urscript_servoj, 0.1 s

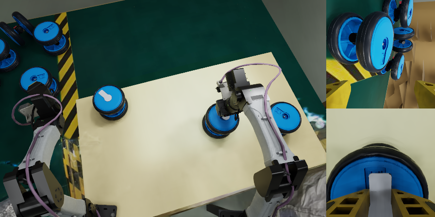R joints 13 118 111 -73 -1 -5, 425 -210 145, 17 5 -98, 30 -95 0, 22. L joints 20 101 64 8 -22 -101, 452 537 171, 64 63 -44, 32 30 90, 67. Camera 109 26 956, 35 2 -93, 5 -100 0
servoj([0.2219, 2.0627, 1.9418, -1.2750, -0.0118, -0.0805]) # right
rq_move(196) # right
servoj([0.3426, 1.7643, 1.1199, 0.1458, -0.3874, -1.7661]) # left
rq_move(73) # left

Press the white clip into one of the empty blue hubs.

servoj([0.2274, 2.0878, 1.9442, -1.2762, -0.0149, -0.0841]) # right
rq_move(207) # right
rq_move(70) # left
